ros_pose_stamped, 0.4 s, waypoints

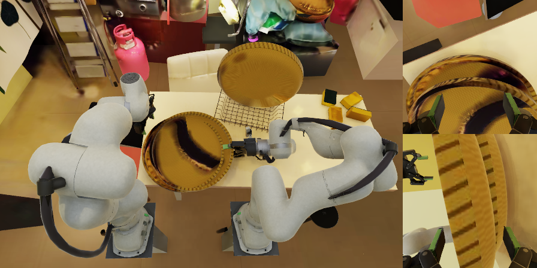R 324 -158 74, 3 98 -19, -1 -19 -98, 88. L 410 219 183, 0 0 -100, 94 -35 0, 87. Camera -191 -16 1193, 48 -2 -88, -2 -100 2
right_pose: {position: {x: 0.3243, y: -0.1575, z: 0.0739}, orientation: {x: -0.772, y: 0.014, z: -0.010, w: 0.636}}
right_gripper: {position: 0.0876}
left_pose: {position: {x: 0.4103, y: 0.2193, z: 0.1834}, orientation: {x: -0.822, y: -0.569, z: 0.000, w: 0.000}}
left_gripper: {position: 0.0874}

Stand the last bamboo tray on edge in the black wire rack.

right_pose: {position: {x: 0.3255, y: -0.1609, z: 0.0749}, orientation: {x: -0.772, y: 0.014, z: -0.014, w: 0.636}}
right_gripper: {position: 0.0875}
left_pose: {position: {x: 0.4103, y: 0.2193, z: 0.1834}, orientation: {x: -0.822, y: -0.569, z: -0.001, w: 0.000}}
